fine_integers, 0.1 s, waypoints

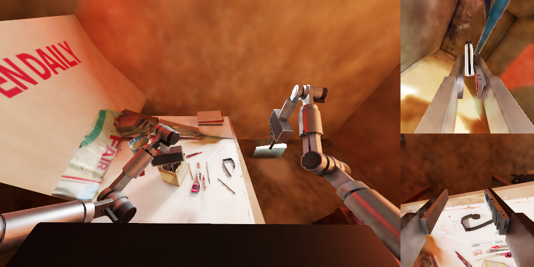R 643 -372 215, 1 0 -100, -99 13 -1, 41. L 548 170 97, -1 -1 -100, 21 -98 0, 10. Base. Head 0 43. Camera 140 -1 775, 72 1 -69, 1 -100 -1
64302,-37243,21477,-20686,23552,-84,4091,54811,17005,9656,31191,3270,-119,969,0,0,0,2,7483

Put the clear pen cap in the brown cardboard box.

64300,-37229,21455,-20668,23549,-97,4007,54511,17130,7710,31238,3202,25,0,-18,3,7,-1,7468
